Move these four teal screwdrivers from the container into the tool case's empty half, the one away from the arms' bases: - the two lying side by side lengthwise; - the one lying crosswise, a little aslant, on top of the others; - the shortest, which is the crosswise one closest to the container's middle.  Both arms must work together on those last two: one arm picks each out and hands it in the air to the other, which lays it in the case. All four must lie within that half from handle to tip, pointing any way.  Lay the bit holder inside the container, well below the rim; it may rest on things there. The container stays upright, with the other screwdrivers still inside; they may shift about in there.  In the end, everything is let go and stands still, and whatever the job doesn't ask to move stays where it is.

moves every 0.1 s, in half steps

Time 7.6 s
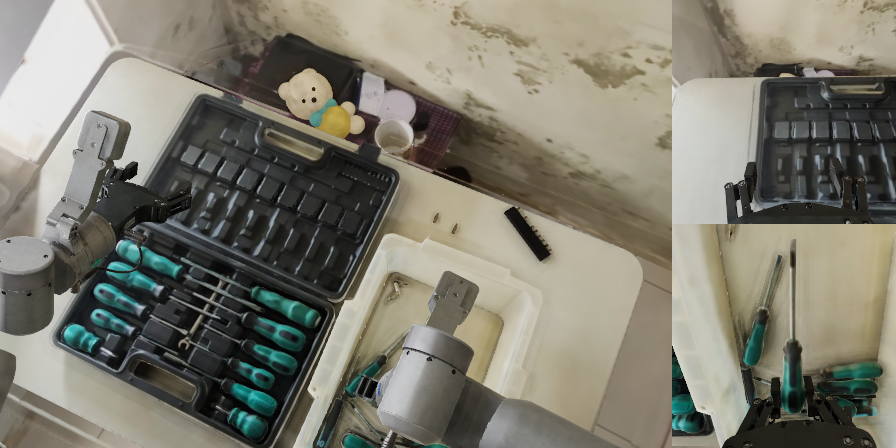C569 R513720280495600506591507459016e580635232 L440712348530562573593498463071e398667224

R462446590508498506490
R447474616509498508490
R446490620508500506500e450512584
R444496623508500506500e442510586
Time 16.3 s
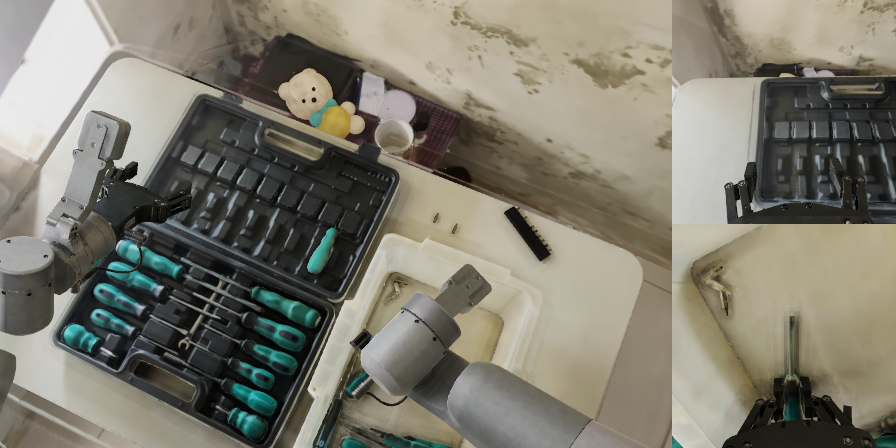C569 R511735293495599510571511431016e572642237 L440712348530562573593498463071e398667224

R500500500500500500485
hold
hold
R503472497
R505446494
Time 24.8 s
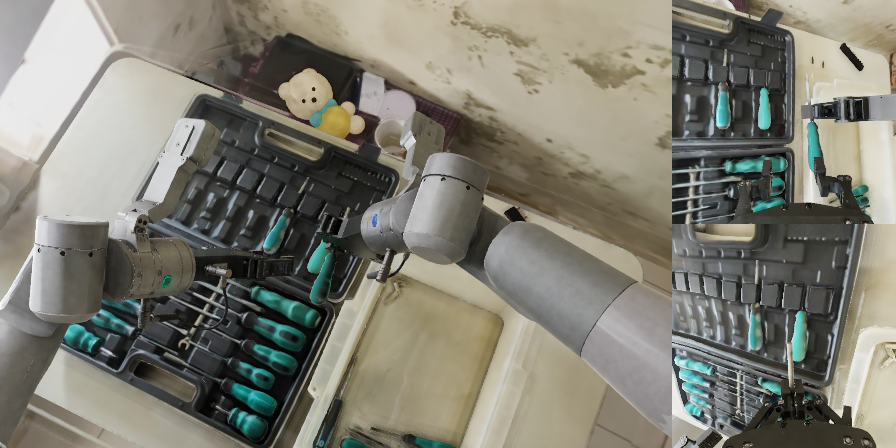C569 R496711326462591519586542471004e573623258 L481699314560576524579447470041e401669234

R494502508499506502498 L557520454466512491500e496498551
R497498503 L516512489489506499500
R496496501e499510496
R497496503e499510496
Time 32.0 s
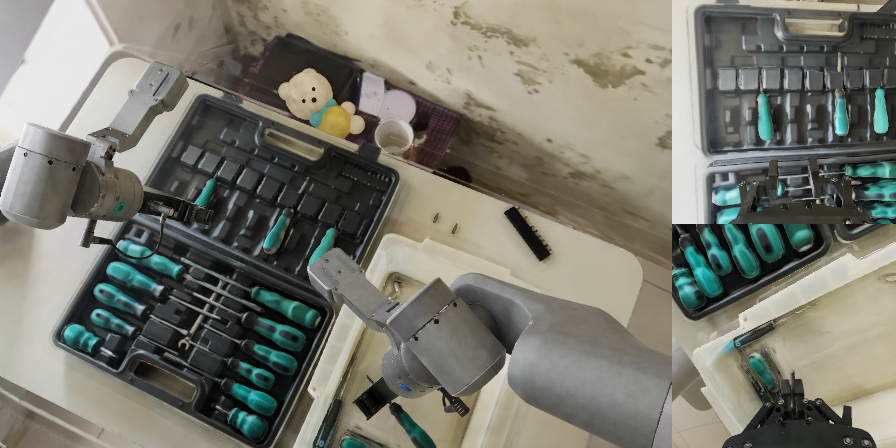C569 R509711283482598497576516563004e583610249 L450709337529592527591482462029e369641272

R479492592496558516498
R476498597496556516498 L517494487496500495512
R476500595496556516498 L533486471495500491512
R476500595496558516498 L560476449492498481508
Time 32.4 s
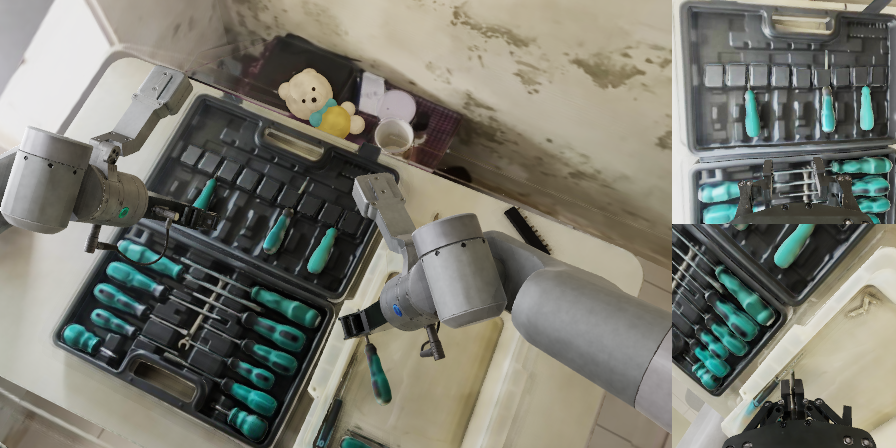C569 R504710302471596504593527525004e580613253 L455707333534591525590477463040e369642271

R476500595496556516498 L584468430490496474500
R476500595496556516498 L590466423488498472500
R476500595494558516498 L591464421488498472500
R478498580496548514498e473552506 L591468427488496472500
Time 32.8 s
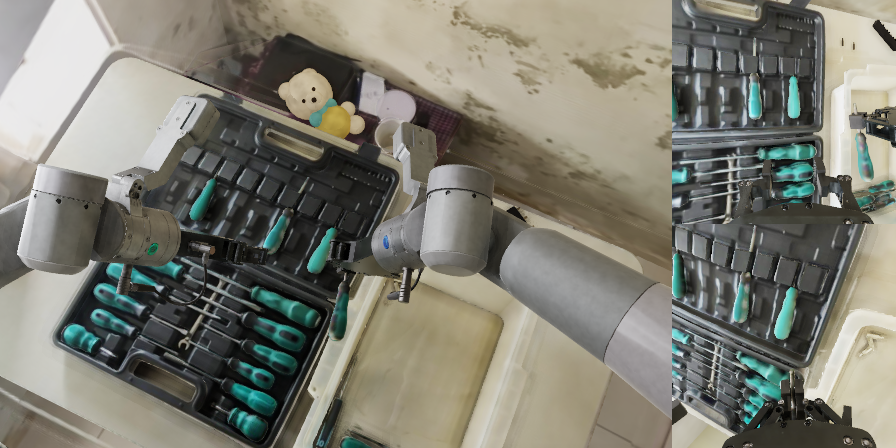C569 R499710320464592514592538486004e575618257 L473700318550584519584457468040e371646268

R480498566497540511498e474558497 L591476427487498470500
R483502541497528511498 L571500456489498476500
R488500524498516507498 L549524481493498483500
R495498512499506502498 L522524498496498493500
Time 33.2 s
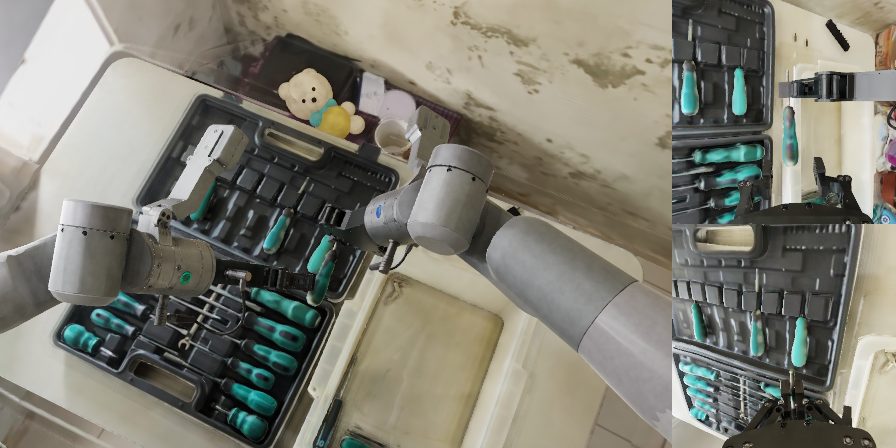C569 R497710328462591519585542470004e572625257 L485700311562577515577443472040e374651265

R497498505e496518493 L507512496
Re497518490
hold
hold
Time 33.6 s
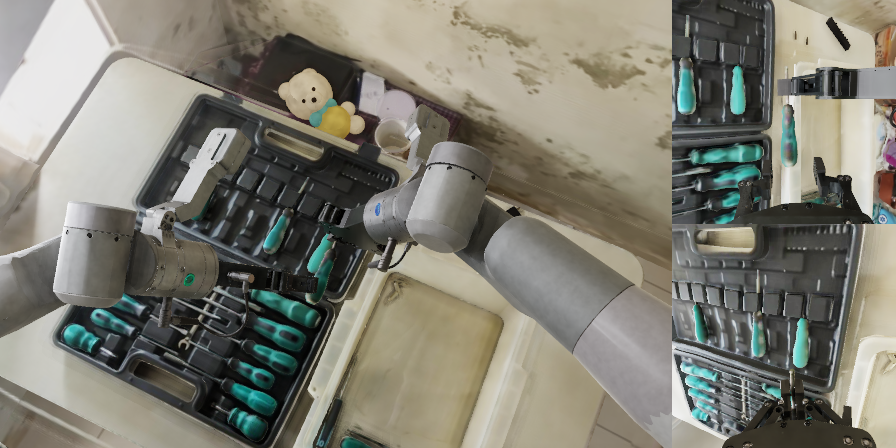C569 R497711328462591519585542469004e571627256 L486701311562577514577443472040e375651265

hold
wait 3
L511518503
L523534508
L529536506
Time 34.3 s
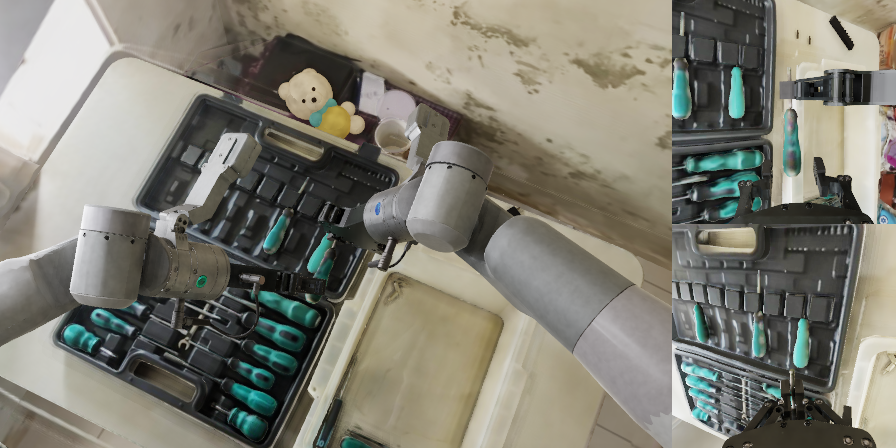C569 R497710328462590519585542470004e571627256 L489706312562577514577443473040e378653265

L527530507
L523526506
L521526506
L514516504500500500460
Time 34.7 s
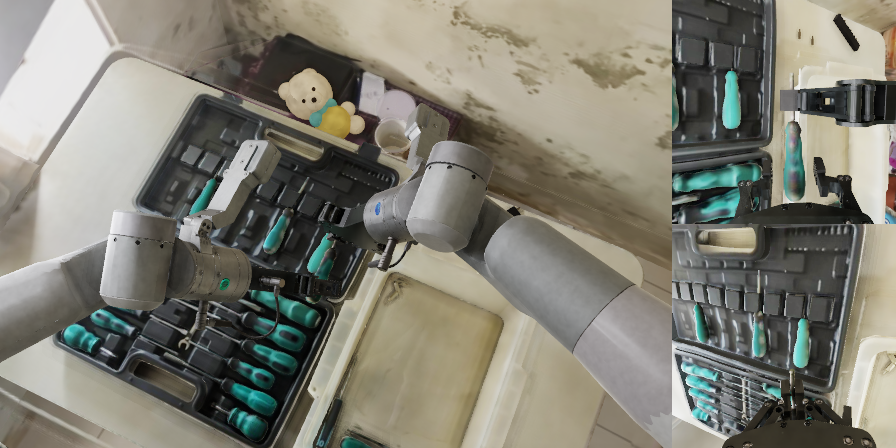C569 R497710328462590519585542470004e571627256 L493711312562577514577443473034e382655266

L507506502500500500460
L503500503502500499473
L503498503502500499483
L501498502500500500483
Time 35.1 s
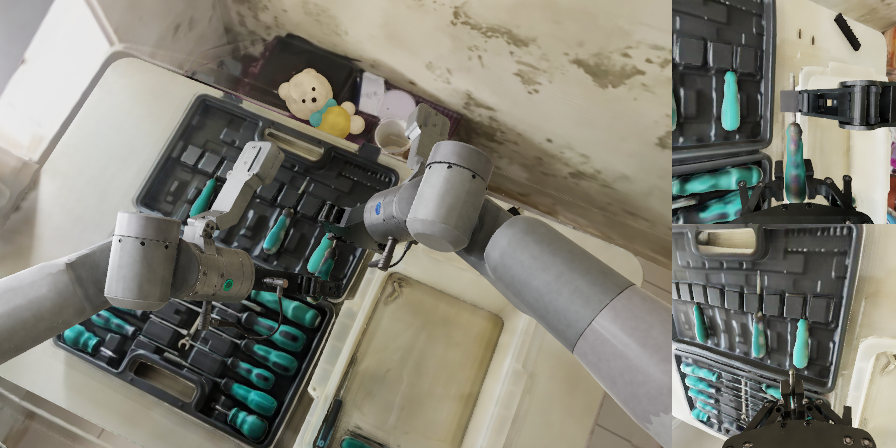C569 R497710329462590519585542470004e571627256 L493712313562577514577443473019e383656266

L501498502500500500483
hold
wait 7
R500498500500500500518
R500496500500500500518
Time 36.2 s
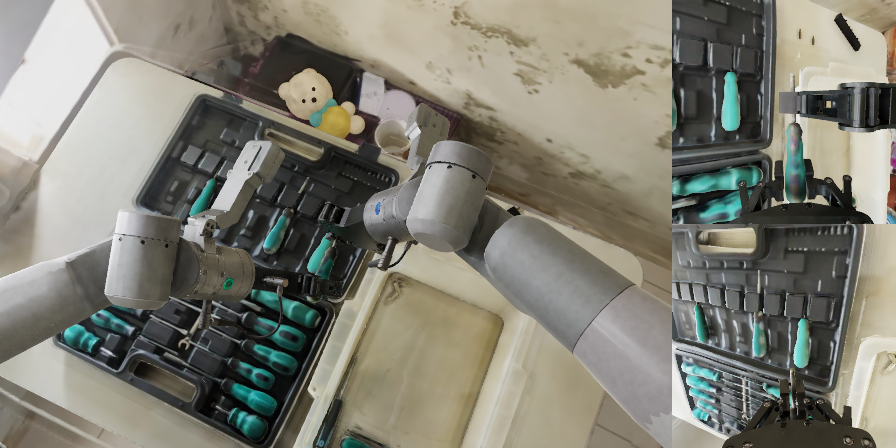C569 R497710329462590519585542470005e571627256 L493712313562577514577443473019e383656266

R519466492502500499515
R538438489e528502460
R587458504507482490518e528502460 L481504514502500508490
R619498513509464483517 L462506526506502513490
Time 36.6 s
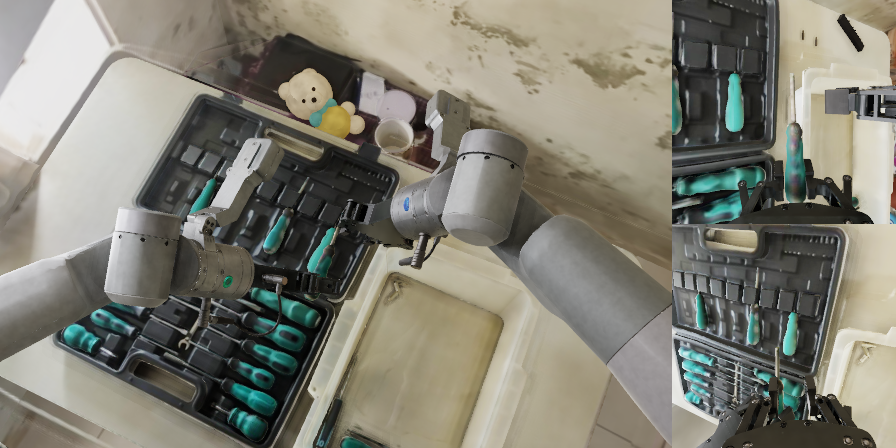C569 R507703327463591517590540481030e576626251 L492712314560579514579445472019e383655267

R642522521510462478512 L432510551509504522490
R642524523510462478500 L407516567512504532490
R641528519510462476500 L398514578514504533490
R639526520510462478500 L397514576514504533490
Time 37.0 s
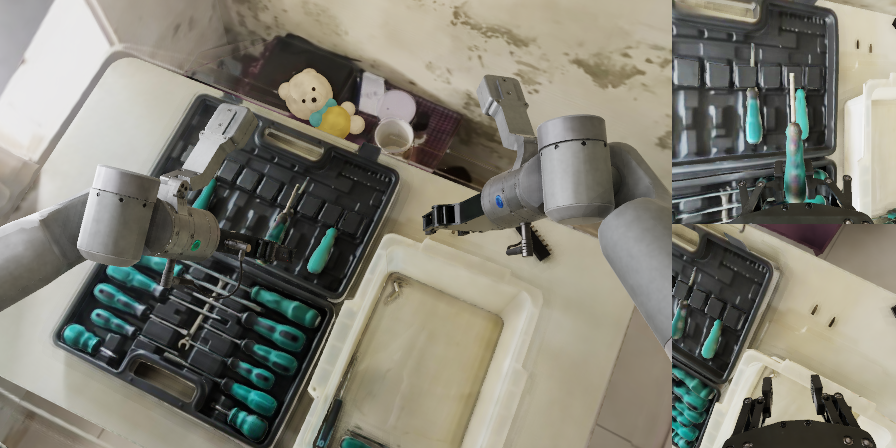C569 R534708331472595516596526512036e579622249 L474714327544588519587465465019e380650272

R639526520508462479500 L404526576512504534490e498484521
R645526518510460476500 L413536573512504532490e508490521
R636544523511456474500e498458528 L461554553506502519490
R621560523510454472500 L501570531502502506490
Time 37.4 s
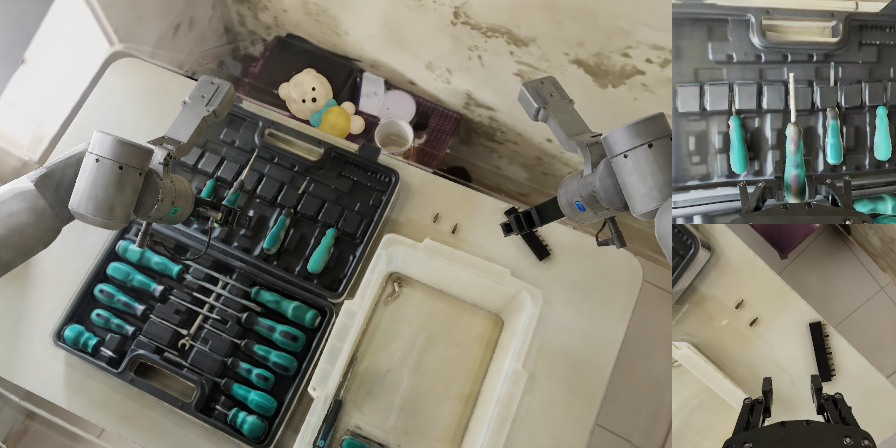C569 R559716335482597516590509543036e579617253 L462723340529593525590482461019e381648276

R566562518508464479500 L517560509
R522558512504476486500 L508544506
R504536505502488493500 L506524505501500502514
R504514499 L500516500499500502512
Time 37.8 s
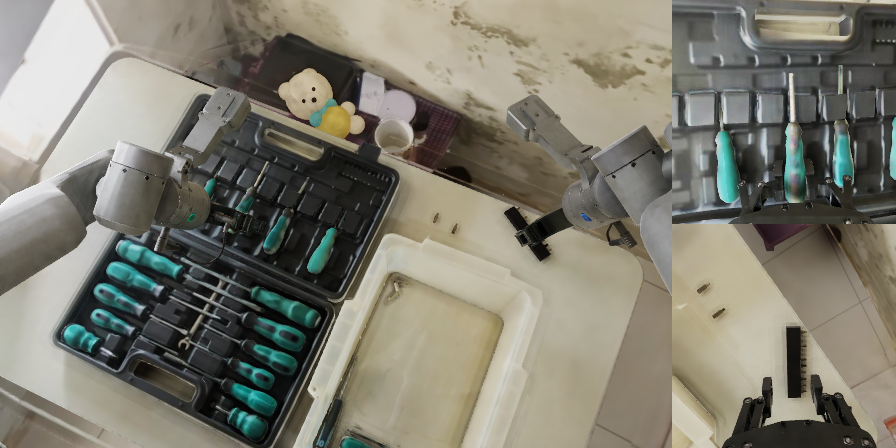C569 R563725337488598517583501556036e575618257 L464730342528593524590483461024e386650277

R507500502 L498508499500500500510
R506500500 L498504499
R506500500 L495504497
R506500500 L497504497
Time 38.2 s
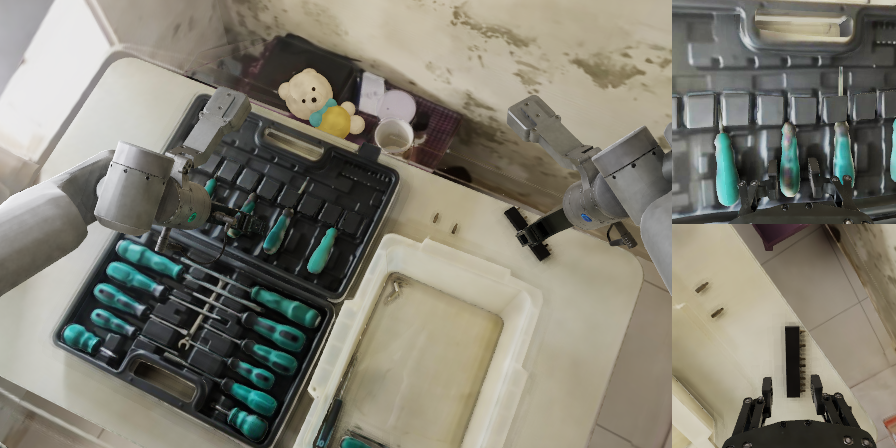C569 R564725337488598517583500556036e575618257 L464731342529593525590482461029e386650277

R504500501 L497504497
R504500501 L498502499
R504500501 L498502499
R504500501 L498502499
R504500501
R504500501
R504500501
R504498501
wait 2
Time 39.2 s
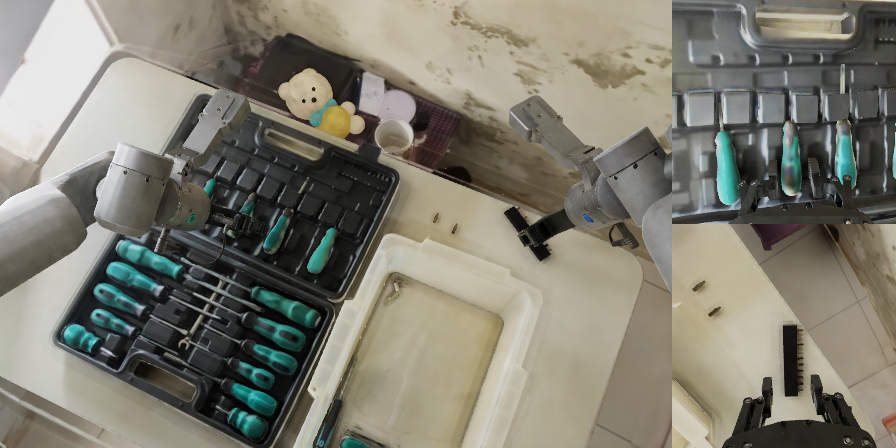C569 R564725337488598517583500556036e575618257 L464731341529593525590482461029e385650277

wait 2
R499520504500502500500 L494480493
R498540509500504500500 L488462489
R493544506 L483438486
R493536506 L478424483
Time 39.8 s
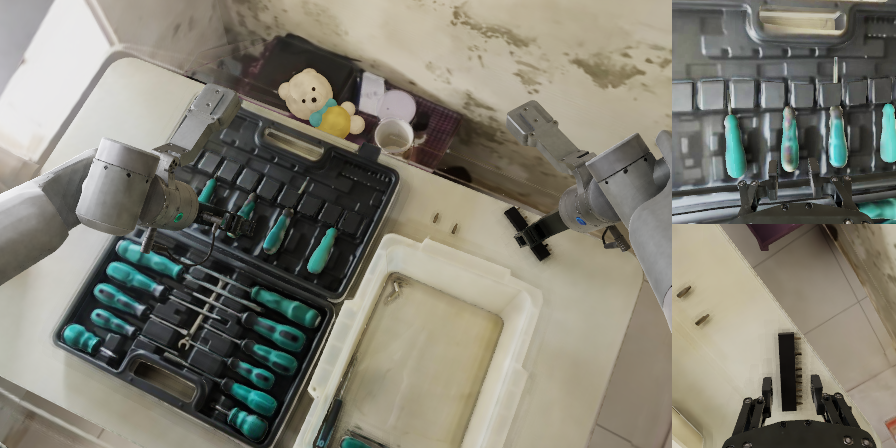C569 R564731339489598518584500554036e572622260 L461723339528593524591483461029e381648275

R495530504 L473418485
R494528502 L469418488
R496522499 L462446505
R496514499 L458474519
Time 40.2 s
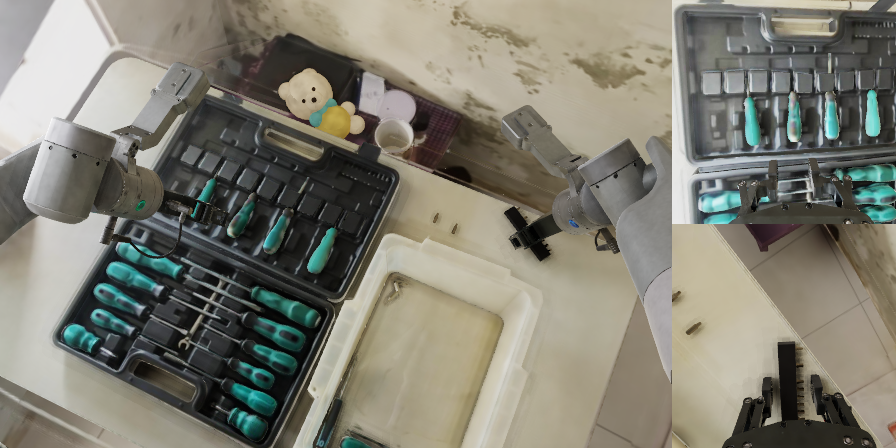C569 R564735339489598518584500554036e569624261 L455711337529593524590482461029e374644274

R496508499498500501464 L472492517
R496504501500500500464 L490496509e491480511
R496502501500500500475 Le495484512
R498502499500500500486 L499498502
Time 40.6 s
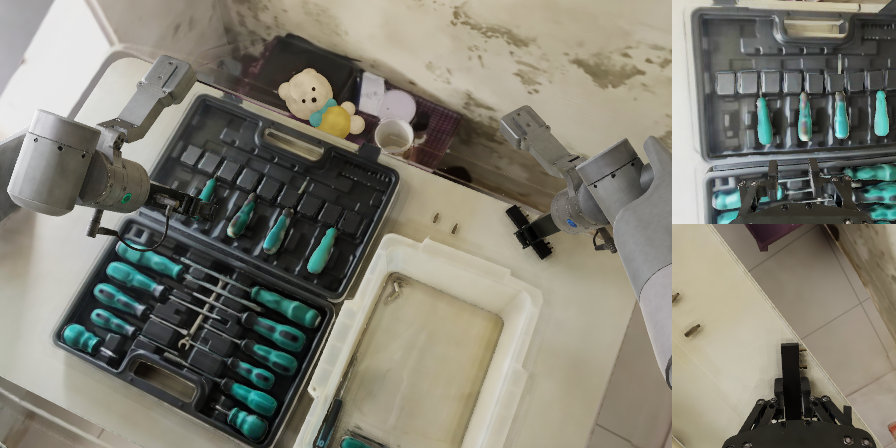C569 R564736340489598518584500554015e568625262 L451710339528593525590483461029e371641275

R498502499500500500486
R498502499500500500486
R498502499
R498502499
R498502499
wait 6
R500476494
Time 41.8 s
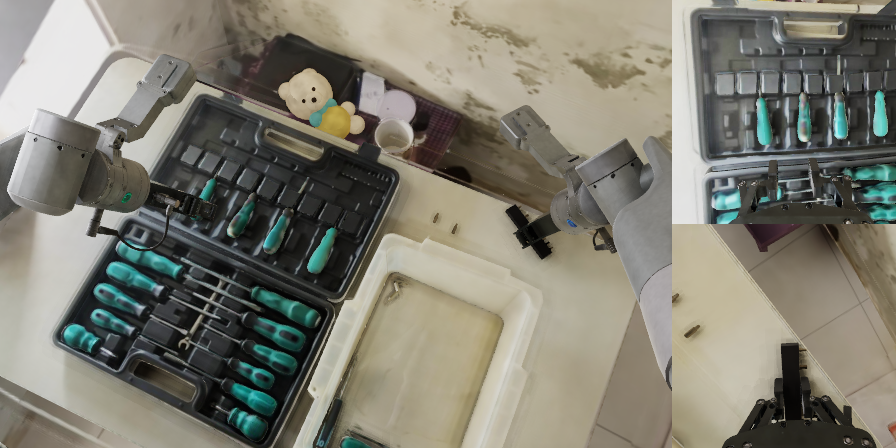C569 R563736339489598517584500554015e569624261 L452710339528593525590483461029e371641275

R503450489
R514408490
R514384485
R483406457
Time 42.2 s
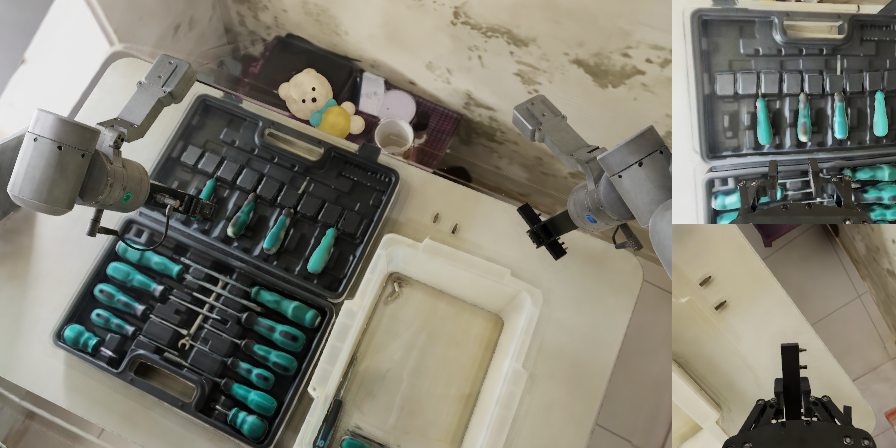C569 R564720334489598517584500554015e579616253 L452710339528593525590483461029e371641275

R451438427
R426472403
R420490398
R415498396e521520431
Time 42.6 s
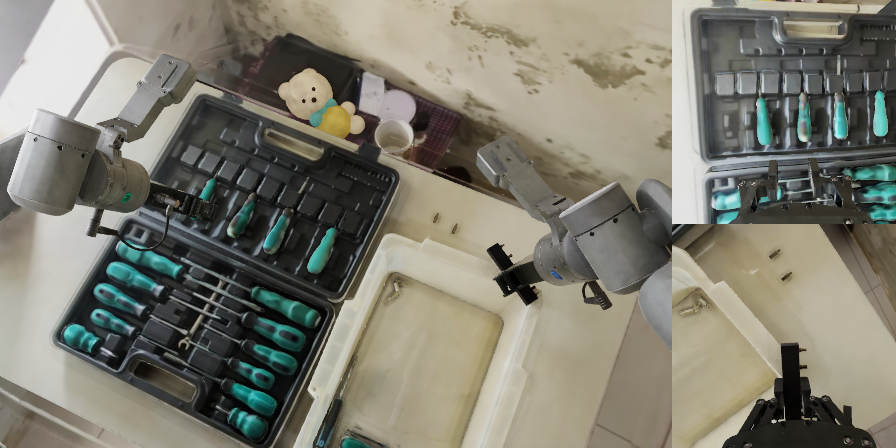C569 R550715315490598518584499554015e587614239 L452710339528593525590483461029e371641275

R417498395e515520439
R426534418
R436568440
R459582474
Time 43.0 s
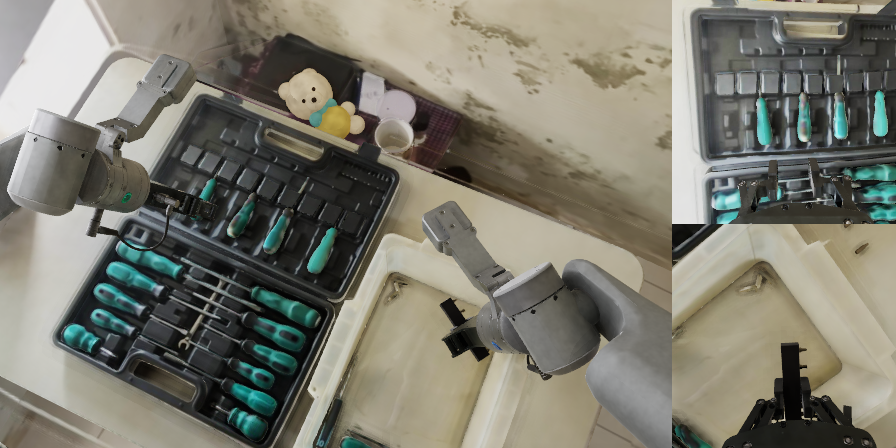C569 R536723301489598518584500554015e587620233 L452710339528593525590483461029e371641275

R477582499
R497560511
R498542507
R500524508500500500520
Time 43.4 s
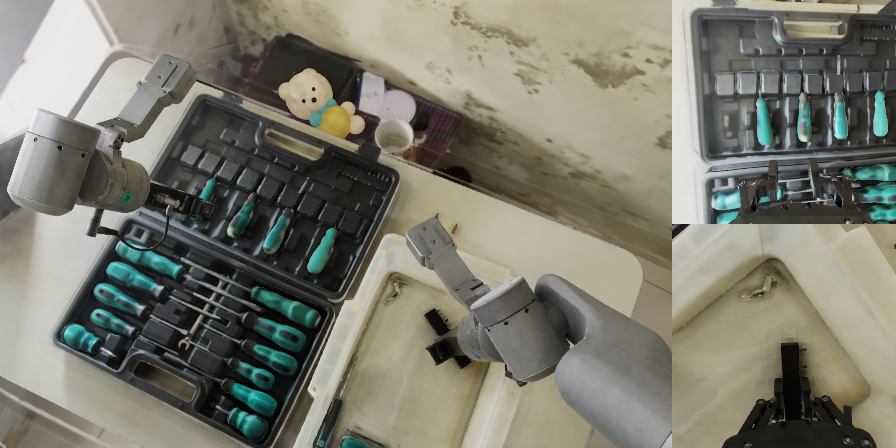C569 R534734302489598517584500554016e584626237 L452710339529593525590483461029e371641275

R500514506500500500520
R502504506500500500517
R503500503500500500505
R504500505
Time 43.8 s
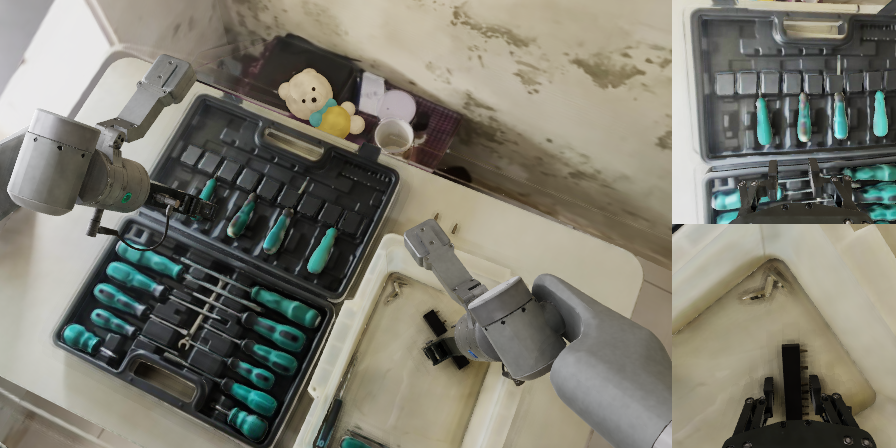C569 R533735302488598517584501554034e583627238 L452710339529593525590483461029e371641275

R504500505
R504498505
R504498505
R504498505
R504498505
R504498505
R503498503
hold
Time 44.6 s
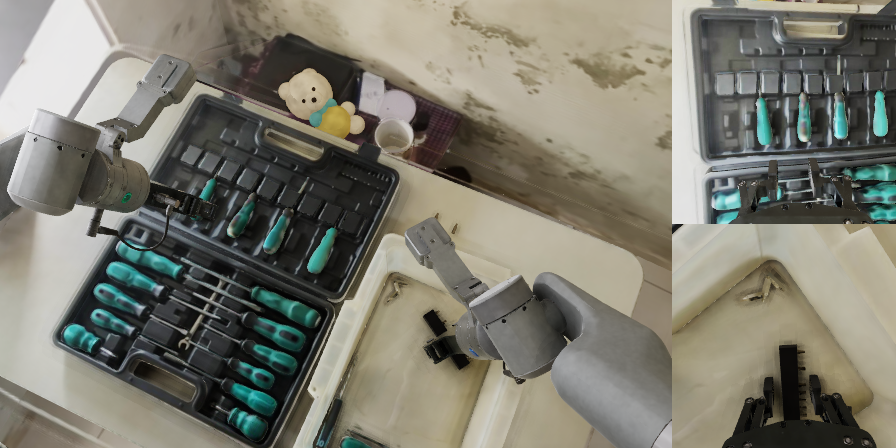C569 R534735302488598517584501554034e583626238 L452710339529593525590483461029e371641275

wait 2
R503480497
R507460494
R510428491
R511406488
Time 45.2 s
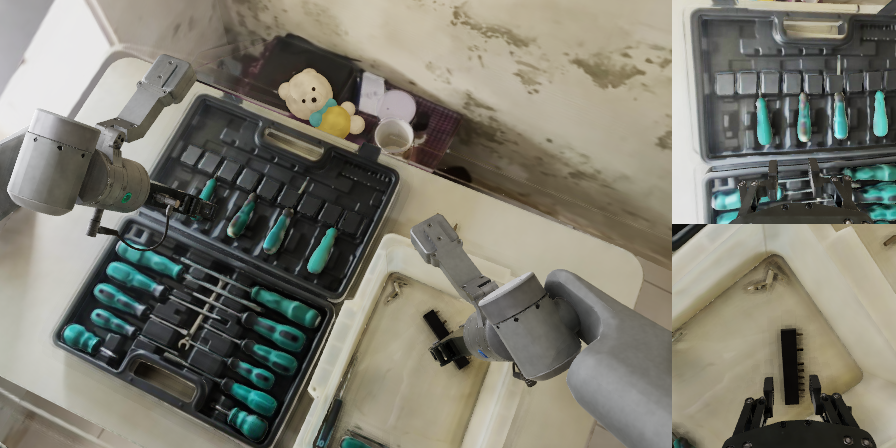C569 R535726300488598516584501554034e586622234 L452710339529593525590483461029e371641275

R519400486
R526402482
R533438478
R536474479
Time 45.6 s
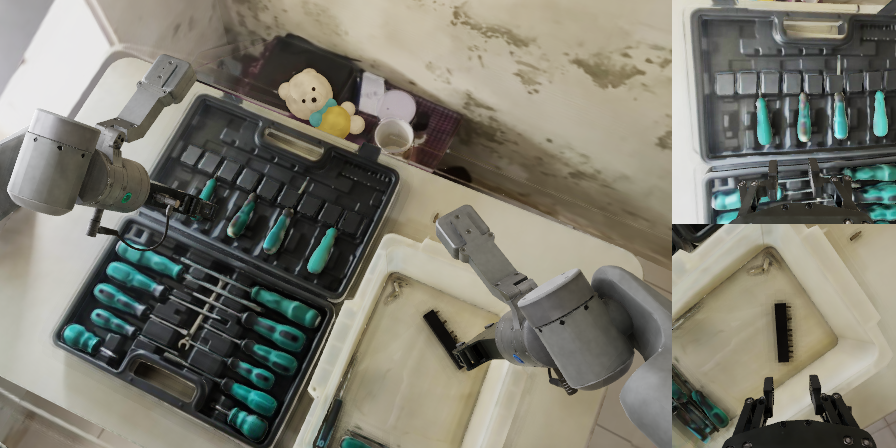C569 R540711296488598517584500554034e591613226 L452710339529593525590483461029e371641275

R523494485
R509498495
hold
hold
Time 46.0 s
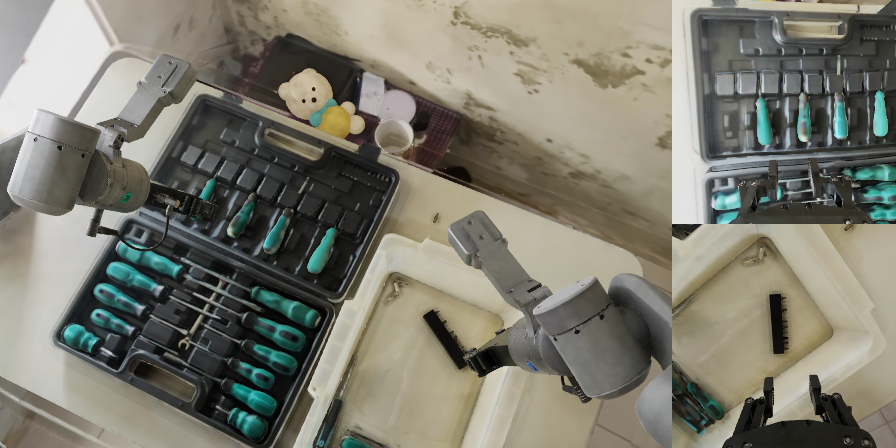C569 R542710294488598517584500554034e592611224 L452710339529593525590483461029e371641275

hold
hold
hold
hold
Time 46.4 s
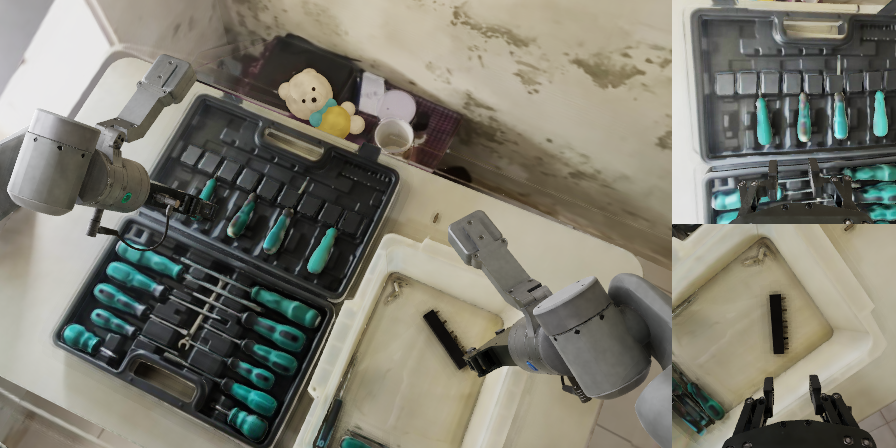C569 R542710295488598517584500554034e592611224 L452710339529593525590483461029e371641275

hold
hold
hold
hold
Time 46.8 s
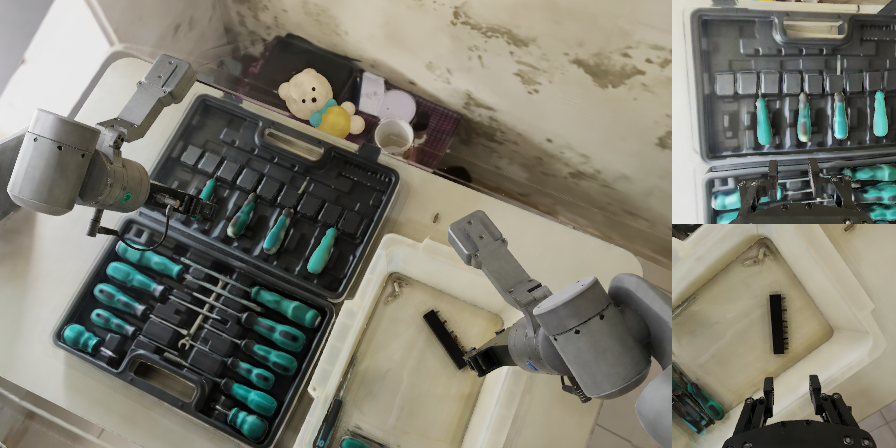C569 R542710295488598517584500554034e592611224 L452710339529593525590483461029e371641275

hold
hold
hold
hold
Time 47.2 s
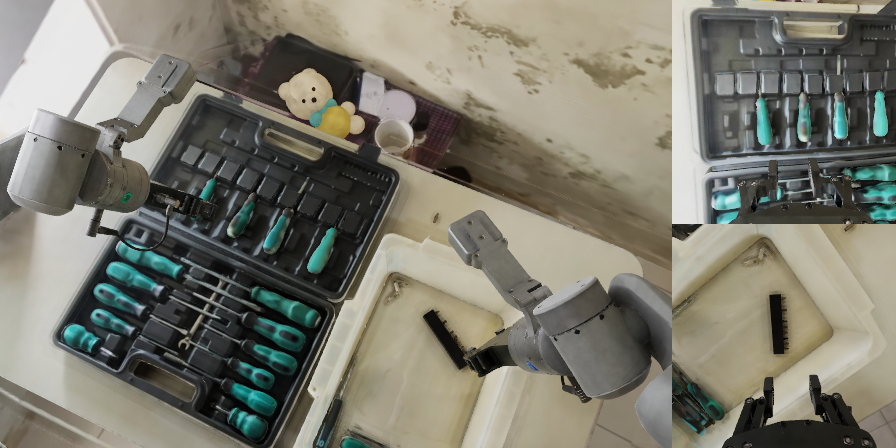C569 R542710295488598517584500554034e592611224 L452710339529593525590483461029e371641275

done
